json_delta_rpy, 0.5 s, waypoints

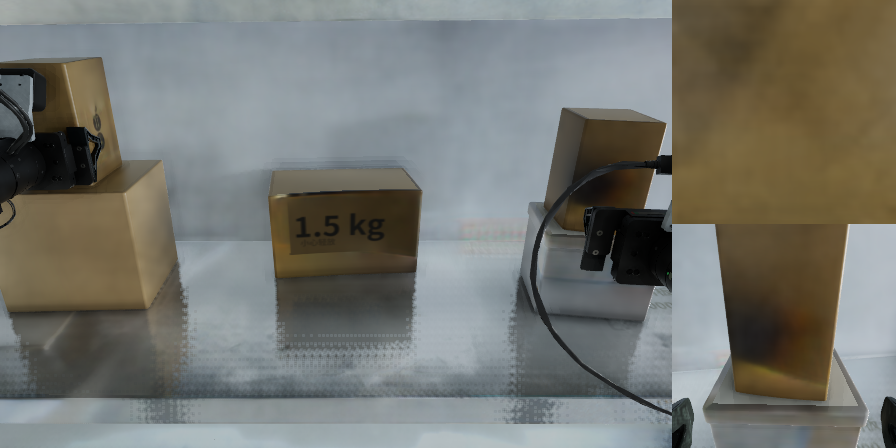R 314 -310 167, 99 -13 -1, -13 -99 1, 98. L 442 371 220, 100 4 -2, 4 -100 0, 86. Camera -160 4 369, 92 2 -40, 1 -100 -1

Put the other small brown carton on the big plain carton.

{"right": {"position": {"x": 0.1, "y": 0.0, "z": -0.1}, "grip": 1.00}, "left": {"position": {"x": -3.1, "y": 1.8, "z": -5.1}, "rotation": {"roll": -0.3, "pitch": -0.5, "yaw": 0.4}, "grip": 1.00}}
